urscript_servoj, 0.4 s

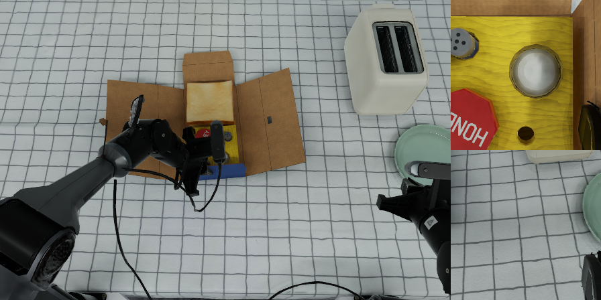R joints -8 40 -34 4 43 -3, 216 -318 193, 71 -6 -70, -8 -100 0, 0. L joints -28 101 -63 -30 45 74, 289 52 65, 5 -41 -91, -100 -9 -1, 2. Camera -2 7 857, 39 1 -92, 1 -100 0
servoj([-0.1376, 0.6917, -0.5963, 0.0663, 0.7505, -0.0515]) # right
rq_move(255) # right
servoj([-0.4934, 1.7642, -1.1041, -0.5178, 0.7798, 1.2986]) # left
rq_move(249) # left

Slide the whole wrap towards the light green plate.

servoj([-0.6826, 1.7595, -1.0984, -0.4422, 0.6761, 0.9645]) # left
rq_move(255) # left
